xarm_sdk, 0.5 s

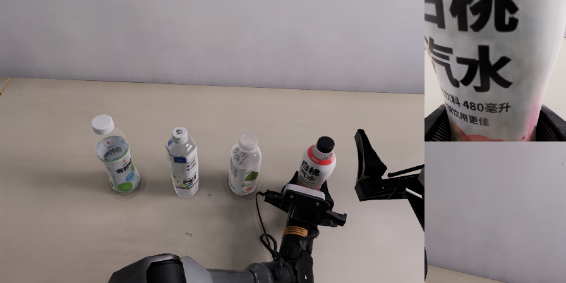R 284 -260 353, 98 18 8, 17 -97 15, 99. L 376 -216 73, 95 -28 -9, -28 -96 1, 54. Camera -2 -27 677, 62 4 -79, 7 -100 0
right.set_servo_cartesian([284.2, -260.2, 353.2, 61.6, -80.4, 128.8])
right.set_gripper_position(843)
left.set_servo_cartesian([376.1, -215.5, 72.8, 176.6, -84.7, -13.2])
left.set_gripper_position(459)

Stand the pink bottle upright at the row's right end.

right.set_servo_cartesian([284.3, -260.2, 353.3, 61.3, -80.5, 129.1])
right.set_gripper_position(850)
left.set_servo_cartesian([376.8, -214.4, 73.8, 183.2, -85.2, -18.9])
left.set_gripper_position(113)
